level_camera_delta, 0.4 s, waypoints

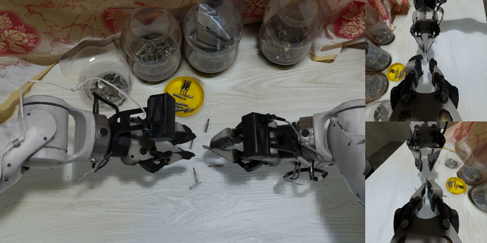R 55 930 231, -95 30 -2, -2 0 100, 3. L 7 912 228, 90 44 2, 2 0 -100, 16. Camera 1036, 0 96 29, 100 0 0

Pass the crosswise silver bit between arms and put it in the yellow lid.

R500499497500500506497 L507501500500500500499
